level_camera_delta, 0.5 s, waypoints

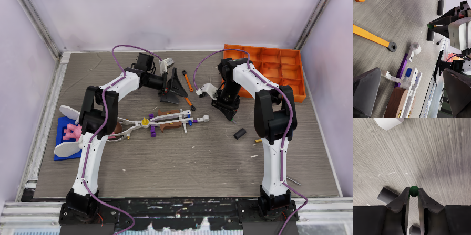R 195 925 526, -17 97 -15, 32 20 93, 13. L 1 893 601, 92 38 -4, 36 -90 -24, 89. Camera 962, -1 87 49, 100 2 0

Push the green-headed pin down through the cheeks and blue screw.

R411450517516480554487 L500500500500500500501
